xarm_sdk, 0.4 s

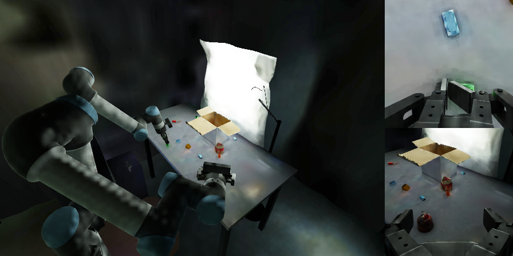R 575 -433 292, 68 61 -41, 67 -74 0, 85. L 648 162 28, 25 -6 -97, -23 -97 0, 4. Camera 176 -805 873, 49 67 -57, 81 -59 0
right.set_servo_cartesian([575.5, -432.8, 291.8, 179.8, -65.8, 42.1])
right.set_gripper_position(848)
left.set_servo_cartesian([647.8, 162.0, 27.8, 179.9, -14.7, -13.1])
left.set_gripper_position(45)

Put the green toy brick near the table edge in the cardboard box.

right.set_gripper_position(850)
left.set_servo_cartesian([635.8, 149.8, 53.6, 179.7, -15.0, -18.5])
left.set_gripper_position(455)
